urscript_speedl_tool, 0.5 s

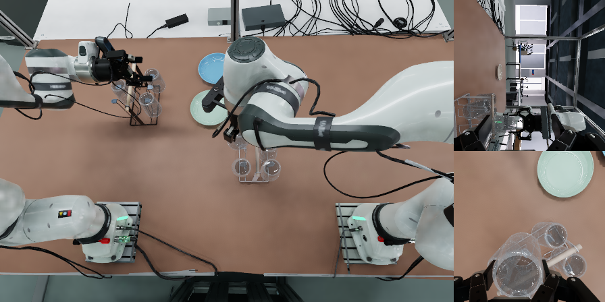R 23 660 295, -2 100 -2, 55 3 83, 68. L -285 590 498, 100 0 -1, 0 -100 1, 89. Camera 936, -2 95 32, 100 2 0

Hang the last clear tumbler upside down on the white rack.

speedl(in_tool([-0.007, -0.002, 0.010, -0.04, 0.00, -0.01]), a=5) # right
rq_move(173) # right
speedl(in_tool([-0.001, 0.002, 0.000, 0.01, 0.01, 0.01]), a=5) # left
rq_move(0) # left
